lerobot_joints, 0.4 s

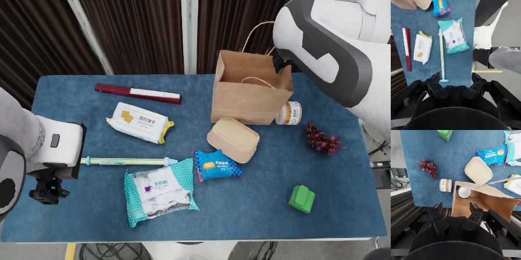R joints 11 9 -15 -111 5 125 124, 615 -280 283, 9 3 -100, -8 100 2, 73. L joints 0 -41 0 -154 1 112 45, 328 252 316, 0 2 -100, -100 1 0, 85. Camera 190 -12 869, 39 -1 -92, 0 -100 1
{"right_j1.pos": 10.7, "right_j2.pos": 9.3, "right_j3.pos": -15.0, "right_j4.pos": -110.8, "right_j5.pos": 5.2, "right_j6.pos": 125.0, "right_j7.pos": 123.8, "right_grip.pos": 86, "left_j1.pos": -0.1, "left_j2.pos": -41.2, "left_j3.pos": -0.1, "left_j4.pos": -153.7, "left_j5.pos": 0.9, "left_j6.pos": 112.5, "left_j7.pos": 45.3, "left_grip.pos": 100}

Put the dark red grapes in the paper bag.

{"right_j1.pos": 4.1, "right_j2.pos": 3.0, "right_j3.pos": -17.6, "right_j4.pos": -123.0, "right_j5.pos": 18.8, "right_j6.pos": 132.5, "right_j7.pos": 94.1, "right_grip.pos": 100, "left_j1.pos": -0.1, "left_j2.pos": -41.2, "left_j3.pos": -0.1, "left_j4.pos": -153.7, "left_j5.pos": 0.9, "left_j6.pos": 112.5, "left_j7.pos": 45.3, "left_grip.pos": 100}
